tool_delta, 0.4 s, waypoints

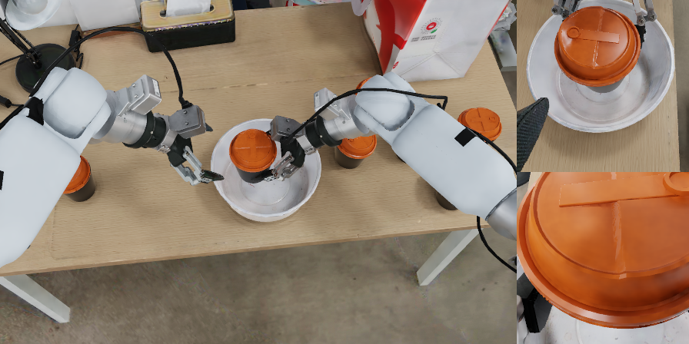R -9 879 463, -76 65 -3, -3 1 100, 69. L -74 788 432, 63 76 15, 23 0 -97, 97. Camera 1004, 0 89 45, 100 0 0

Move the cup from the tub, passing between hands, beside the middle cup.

R522475482509501492496 L514504482493500508501
